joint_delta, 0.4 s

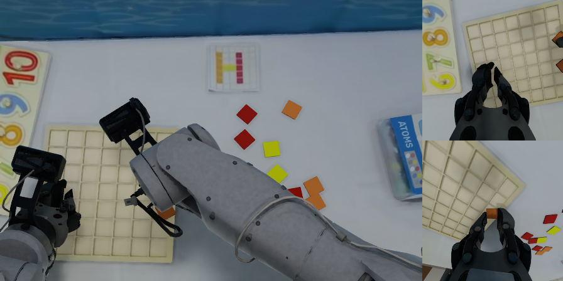R joints -36 -101 27 -45 -53 21 67, 457 87 16, 21 11 -97, 49 -87 1, 22. L joints 90 -80 -89 -96 80 -17 -46, 435 250 21, 62 -20 -76, -31 -95 0, 0. Camera 204 39 1031, 29 -3 -96, -9 -100 0

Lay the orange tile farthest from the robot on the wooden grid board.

R508536500451507478528519
